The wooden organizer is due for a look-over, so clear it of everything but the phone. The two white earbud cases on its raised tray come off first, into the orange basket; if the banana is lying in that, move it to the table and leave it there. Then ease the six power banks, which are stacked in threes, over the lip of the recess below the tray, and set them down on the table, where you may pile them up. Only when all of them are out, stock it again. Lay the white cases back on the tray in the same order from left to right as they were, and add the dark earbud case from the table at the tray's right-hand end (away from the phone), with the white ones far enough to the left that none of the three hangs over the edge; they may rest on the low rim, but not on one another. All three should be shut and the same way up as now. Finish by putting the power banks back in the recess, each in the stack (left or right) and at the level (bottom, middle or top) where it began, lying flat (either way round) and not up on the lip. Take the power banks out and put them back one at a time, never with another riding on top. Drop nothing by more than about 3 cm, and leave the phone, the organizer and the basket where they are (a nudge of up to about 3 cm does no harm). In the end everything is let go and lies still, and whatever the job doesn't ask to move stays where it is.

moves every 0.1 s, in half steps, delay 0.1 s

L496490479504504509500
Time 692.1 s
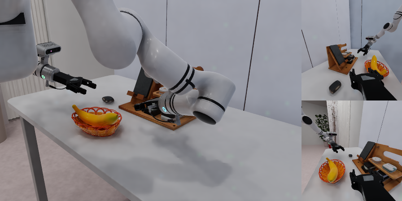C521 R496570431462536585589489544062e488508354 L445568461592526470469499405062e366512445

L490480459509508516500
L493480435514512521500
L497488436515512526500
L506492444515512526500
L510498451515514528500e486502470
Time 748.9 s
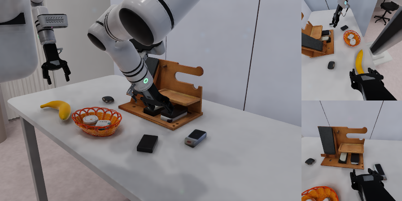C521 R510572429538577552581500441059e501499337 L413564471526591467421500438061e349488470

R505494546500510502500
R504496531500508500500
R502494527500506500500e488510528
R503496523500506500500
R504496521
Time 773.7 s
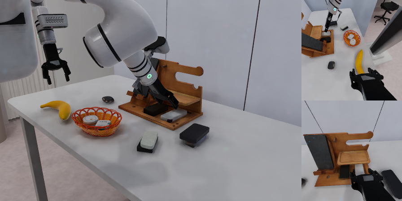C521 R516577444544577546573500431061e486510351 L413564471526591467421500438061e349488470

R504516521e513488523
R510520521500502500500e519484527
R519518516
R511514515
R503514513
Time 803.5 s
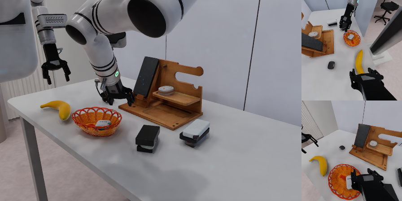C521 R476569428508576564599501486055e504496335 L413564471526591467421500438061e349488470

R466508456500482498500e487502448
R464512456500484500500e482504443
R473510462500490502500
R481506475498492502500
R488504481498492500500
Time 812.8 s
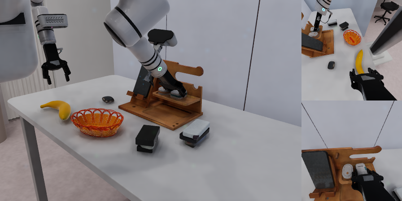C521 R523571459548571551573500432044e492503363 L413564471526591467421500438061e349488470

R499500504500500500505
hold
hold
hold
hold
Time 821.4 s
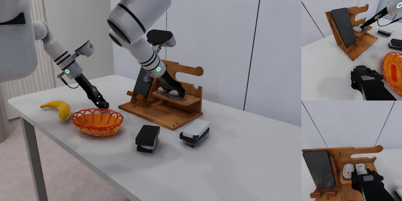C521 R523571459548571551573500432049e493502364 L456586463557582507513500401052e356508450

L502512492500502498490
L501510494
L498512498
L500512498
L501508496500500502514
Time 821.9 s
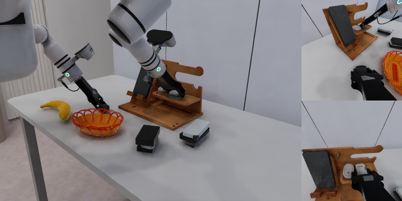C521 R523571459548571551573500432049e493502364 L456588463557582507512500401052e356509450

L501504496500500502511
L503500497500500500508
hold
hold
hold
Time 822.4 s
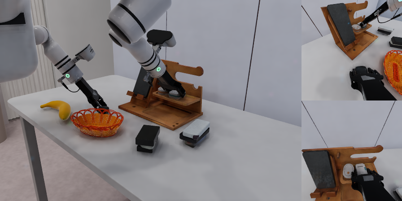C521 R523571459548571551573500432049e493502364 L456589462557582507512500401060e356509449

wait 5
L484480499
L470458498
L451452508
L439452516
L433462527
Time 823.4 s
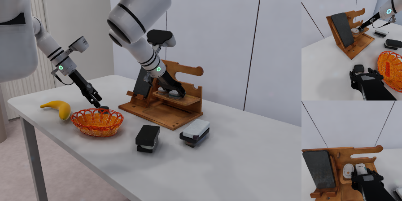C521 R523571459548571551573500432049e493502364 L451580461558581507512500401060e349506450

L432472532
L438478534
L440478532e451466502
L438476534e449462499
L440478530
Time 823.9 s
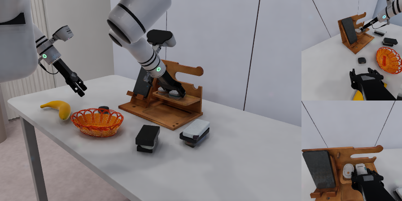C521 R523571459548571551573500432049e493502364 L436572468557582507512500401060e336497453

L442478531
L449478528
L456482525
L465486521
L474490515
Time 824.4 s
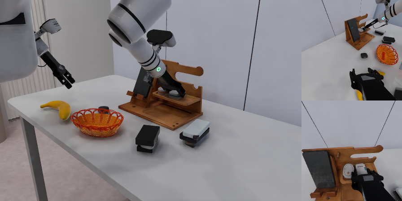C521 R523571459548571551573500432049e493502364 L424567474557582507512500401060e326487454

L479492512e487488493
L481492510e489492494
L484494509
L486494509
L488494510
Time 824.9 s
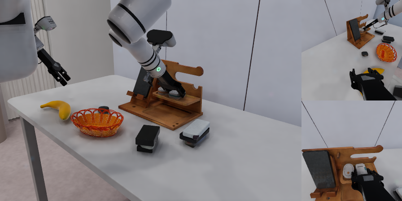C521 R523571459548571551573500432049e493502364 L419565476557582507512500401060e322483453

L486496509
L488494510
L490496508
L495498505
L497498503
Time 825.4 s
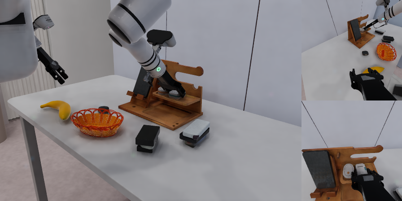C521 R523571459548571551573500432049e493502364 L417564477557582507512500401060e321481453

L499498504
L499498504
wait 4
R497494495
R492488490
R489480483
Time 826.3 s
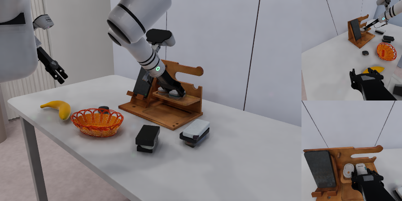C521 R522570459548571551573500432049e493502363 L416564478557582507512500401060e321480453

R486476481
R477470473
R468464467500496498500
R452482475498486500500
R444504486496478499500
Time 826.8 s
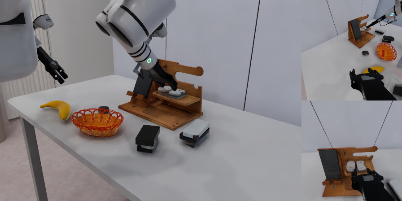C521 R514563454546571554576501434049e494503359 L416564478557582507512500401060e321480453

R451510492498480502500
R450512495498478502510
R441514498498474500510
R447512499498478502506
R449512497498478502500
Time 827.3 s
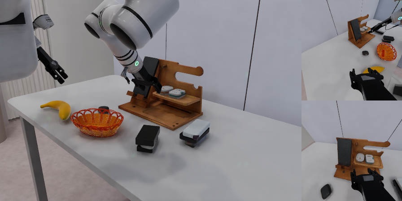C521 R498566453532573561589500454058e496503354 L416564478557582507512500401060e321480453

R441514498498474500500
R447512497498478500500
R449510497498478500500
R439514499498474502500
R447512499498478502500
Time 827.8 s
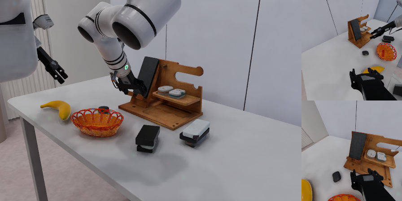C521 R484569452519574564596499472058e497502353 L416564478557582507512500401060e321480453

R451510500498478500500
R439512499498472500500
R447510501498478502500
R457508501498482502500
R457510501498480500500
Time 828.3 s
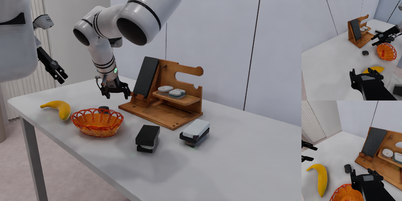C521 R469572452504576565600499494058e498501355 L416564478557582507512500401060e321480453

R459508499500482500500
R469506500500488500500
R478506499498492500500
R480504500498492500500
R482504500500492500500
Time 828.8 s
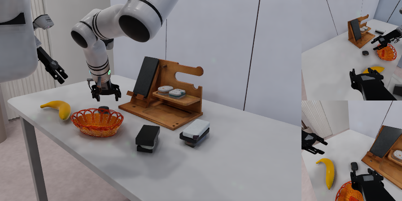C521 R461574452497576565600499506058e498500358 L416564478557582507512500401060e321480453

R484504501500492502500
R485502501500494502500
R488502499500496500500e498502502
R490504498498494498500
R486504499
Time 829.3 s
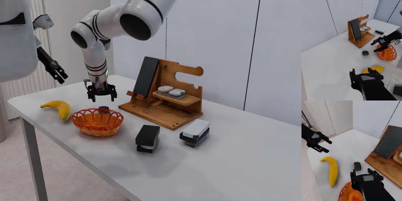C521 R458575452493576564599500510058e498499359 L416564478557582507512500401060e321480453

R492502500
R496502499
hold
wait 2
R497520516500498502500
R496536530
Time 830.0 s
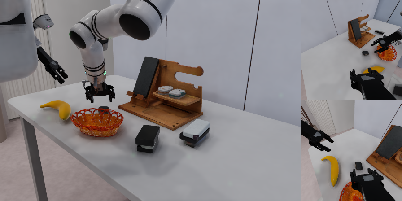C521 R456576453493577564599500512058e497500360 L416564478557582507512500401060e321480453

R493524523
R488518520502496500500
R493524523
R495524522
R490516518
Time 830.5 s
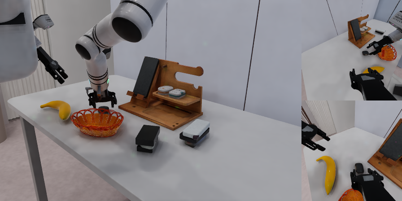C521 R456583458492576564599500513058e494501364 L416564478557582507512500401060e321480453

R491514514
R494512511
R494510509
R494508509
R494508509
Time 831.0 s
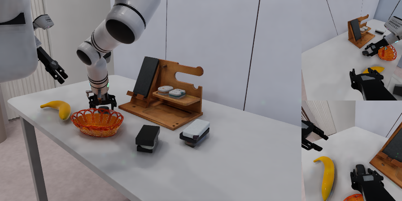C521 R456587461492576564599500513058e491502367 L416564478557582507512500401060e321480453

R494504507
R497504505
R496506507
R497504503500498502469
R495500503500498502469e504492509
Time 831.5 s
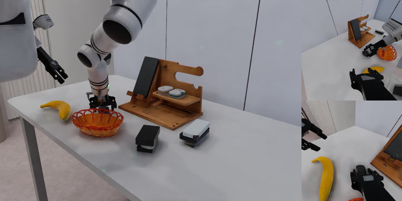C521 R455589463491576564599501514047e489502368 L416564478557582507512500401061e321480453

R502498502500500500480
R506498501500500498486
R504498501500500498486
R504500501500500500486
hold
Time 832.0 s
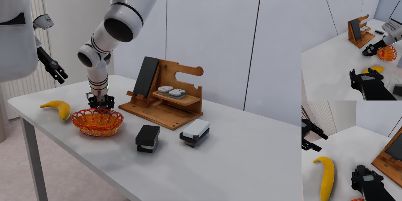C521 R454589463490576564599501514041e490501369 L416564478557582507512500401061e321480453

hold
hold
hold
R509474498500504500490
R520448494500506500490
R547450492500514500490
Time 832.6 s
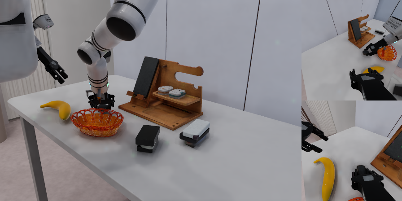C521 R455585463491576564599501513041e491501369 L416564478557582507512500401061e321480453

R570466486500522498490
R576474481498524498490
R546484487498514500490
R545484489500516500490
R556476485500520500490
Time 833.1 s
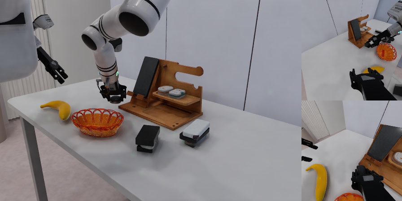C521 R468577460501577564600500498041e497498364 L416564478557582507512500401061e321480453

R571472482500524498490
R550484488500516500490
R546484487500514500490
R557476483500520502490
R571472482500524500490
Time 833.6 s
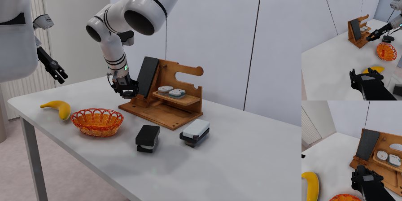C521 R483570457513576564598501480041e501497359 L416564478557582507512500401061e321480453

R548486486498516500490
R546486487500516500490
R556478485500520500490
R571474482500524498490
R546486487500516500490
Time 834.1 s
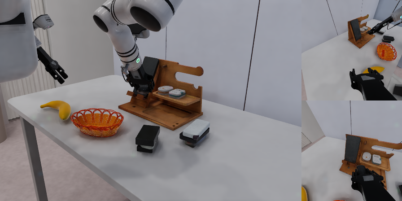C521 R496565453523576561594500465041e503495356 L416564478557582507512500401061e321480453

R544488487500516500490
R559484484500520502490
R574482479498524500490
R548490484498516500490e500504492
R546498487500516500490e494510491
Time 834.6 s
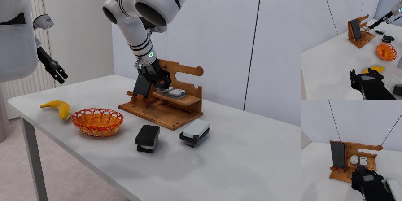C521 R510561450532576556586500450041e505493354 L416564478557582507512500401061e321480453

R548508486502520502490
R552508485500518500490
R539504488500514500490
R526502493500510500490
R524506495500508500490
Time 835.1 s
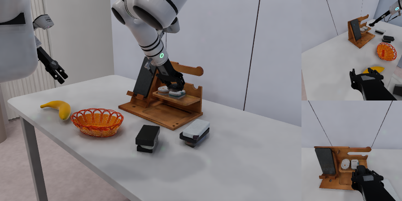C521 R521561447540576551579500438041e504495353 L416564478557582507512500401061e321480453

R519508496500508502490
R515508497502506502490
R511508498502504500490
R511508496500504500490
R509508498500504502490
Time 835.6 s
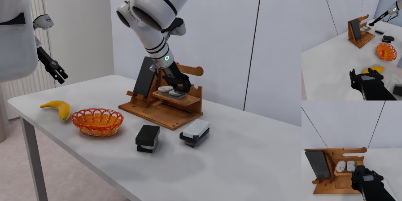C521 R527563445543576549575500434041e504495353 L416564478557582507512500401061e321480453

R508506500500504502490
R508506502500504500490
R504504501
hold
hold
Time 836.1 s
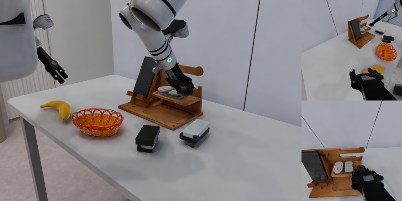C521 R529564445544576547573500432041e504495353 L416564478557582507512500401061e321480453

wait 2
R508510512
R518518522502502502490
R510512519
R506510518
R509514516
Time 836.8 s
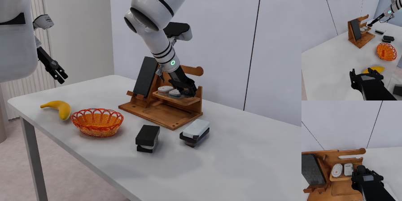C521 R532567448544577547573501431041e503495356 L416564478557582507512500401061e321480453

R509510514
R501508513
R499510512
R496508511
R492504510
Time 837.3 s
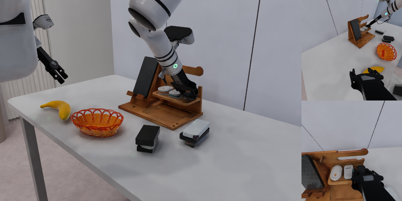C521 R533570450544577547573501431041e502495358 L416564478557582507512500401061e321480453

R490502508
R490504508
R490506508
R492504507
R495502503500500500514
